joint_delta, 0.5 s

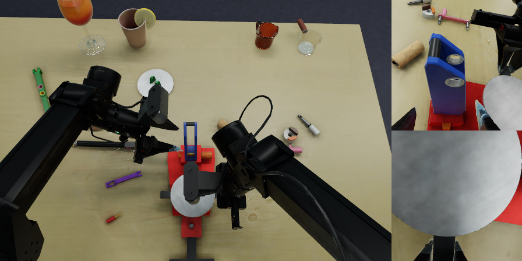R joints 31 113 85 -54 -11 -58, 331 -71 45, 0 24 -97, 100 -1 0, 16. L joints -14 135 115 -57 60 62, 441 35 100, -11 -87 -49, -98 0 21, 52. Camera 158 -11 746, 42 0 -91, -1 -100 0

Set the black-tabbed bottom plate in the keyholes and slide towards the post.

R502501500501493500484 L494499491519499488499
